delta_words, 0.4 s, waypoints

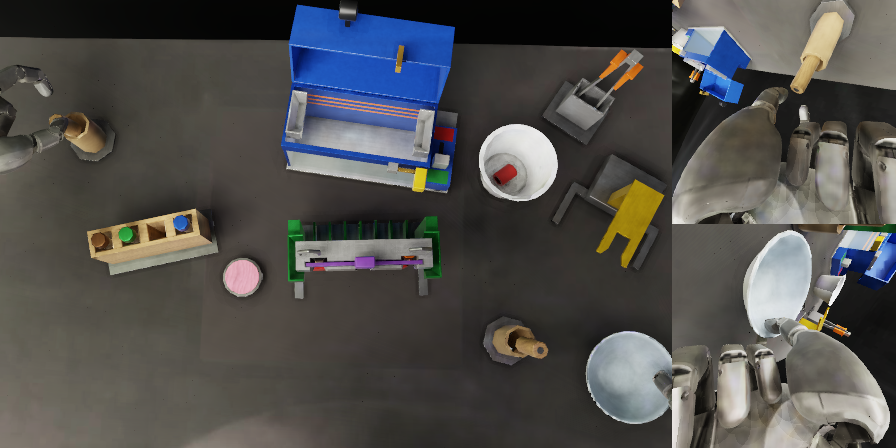R 399 806 -50, -41 77 49, -89 -46 -2, 0, tips -44 -83 192, -43 -88 191, -29 -70 100, -9 -76 95, 9 -85 85. L -349 734 264, 49 80 35, -45 -11 88, 31, tips -47 77 194, -44 115 194, -23 78 97, -4 79 91, 17 85 83. Camera 866, -1 99 16, 100 1 0

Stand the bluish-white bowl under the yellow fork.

R right 23 away 33 tipnear 1 cw 1 tipright 3 close 1t500501501i500499500 L right 0 tipaway 0 open 2t500500500i500499500m500500500r500500500
